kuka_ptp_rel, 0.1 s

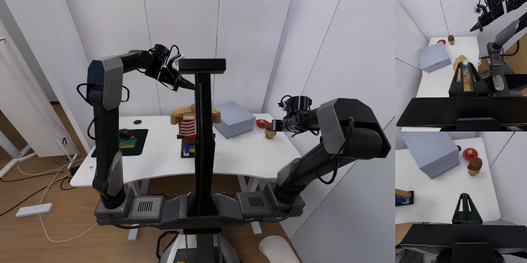R joints -11 60 -25 -2 4 -2, 247 -366 221, 76 -8 -64, -12 -99 -1, 0. L joints -30 105 -110 42 -48 39, 308 23 396, 4 -91 -42, -100 -3 -2, 11. Camera -367 25 673, 79 -2 -61, -3 -100 0

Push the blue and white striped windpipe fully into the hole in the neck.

L: PTP_REL {A1 -0.02, A2 -0.31, A3 -0.13, A4 -0.34, A5 0.06, A6 0.03}
L: GRIP(0.0)
